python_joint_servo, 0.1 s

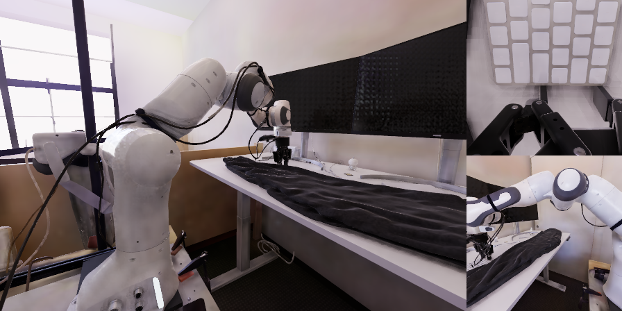R joints 9 45 17 -67 -17 112 109, 717 248 11, 4 -4 -100, 99 16 3, 53. Camera -40 -444 242, 53 83 -17, 84 -54 0
arm.servo_j([0.158, 0.786, 0.298, -1.175, -0.296, 1.947, 1.904])
arm.gripper.move(0.053)

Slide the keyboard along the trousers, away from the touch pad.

arm.servo_j([0.200, 0.809, 0.296, -1.141, -0.299, 1.923, 1.954])
